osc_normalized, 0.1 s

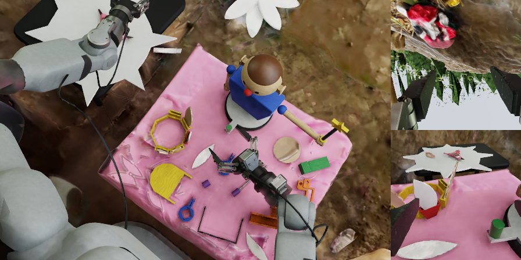R 429 121 115, 19 94 -27, 98 -20 0, 100. L 621 604 191, 88 35 -31, -33 94 13, 60. Camera 158 -1 1275, 20 16 -97, 64 -77 0

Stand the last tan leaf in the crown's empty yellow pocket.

[0.000, 0.000, 0.000, 0.000, 0.000, 0.000, -1.00, -0.011, 0.070, -0.007, -0.033, -0.009, 0.079, -0.21]
